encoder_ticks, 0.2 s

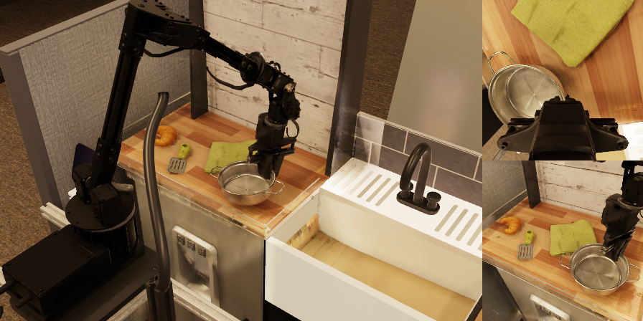R joints -15 21 18 3 61 -88, 294 -89 43, -17 5 -98, 93 -31 -17, 6. Camera -404 -591 673, 64 51 -58, 62 -78 -1
1873,2285,2258,2077,2743,1045,6

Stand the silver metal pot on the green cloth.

1874,2272,2263,2076,2740,1046,0
